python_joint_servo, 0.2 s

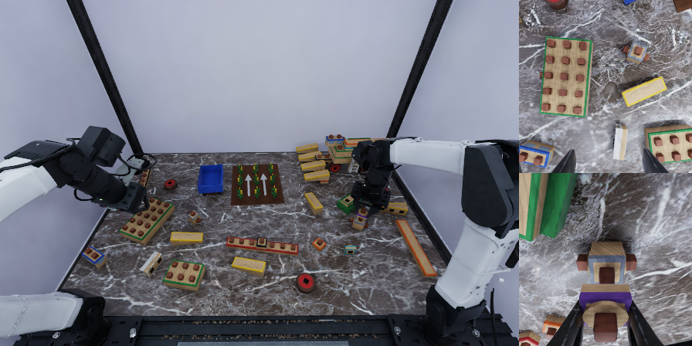R joints 17 103 75 -62 1 44, 314 -319 73, 0 0 -100, -49 -87 0, 30. L joints -18 65 65 -66 -1 -1, 240 330 199, 40 -11 -91, -25 -97 0, 51. Camera -179 3 660, 76 1 -65, 0 -100 -1
right.servo_j([0.292, 1.793, 1.303, -1.081, 0.013, 0.763])
right.gripper.move(0.030)
left.servo_j([-0.313, 1.129, 1.132, -1.155, -0.013, -0.016])
left.gripper.move(0.051)

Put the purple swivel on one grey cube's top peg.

right.servo_j([0.287, 1.804, 1.286, -1.053, 0.013, 0.757])
right.gripper.move(0.000)
